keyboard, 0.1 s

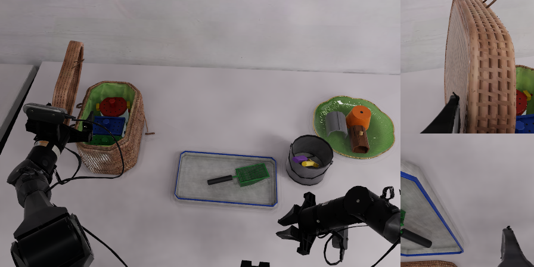R 197 852 388, -55 82 15, -26 1 -97, 28. L -317 708 624, 10 20 97, 98 14 -13, 98. Camera 957, 0 78 62, 100 0 0

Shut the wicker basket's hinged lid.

L> d7 f3 s1 k1 e1 j2 x1
